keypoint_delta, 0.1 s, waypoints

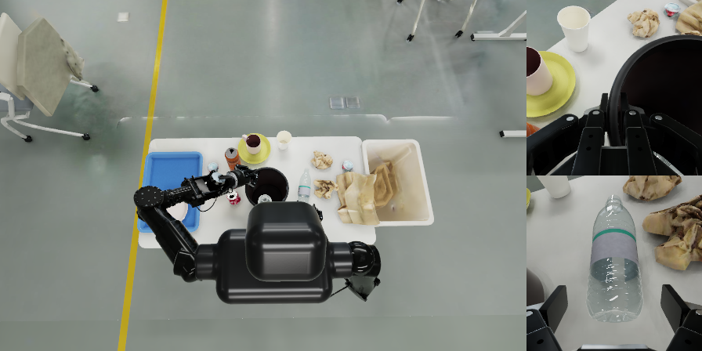R 211 1305 255, 0 61 79, 97 20 -16, 84. L -31 1142 366, 61 67 42, 65 -11 -75, 15. Camera 1375, 0 96 29, 100 0 0

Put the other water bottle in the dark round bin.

R494533507495495504504497504 L500499501489503510509500487
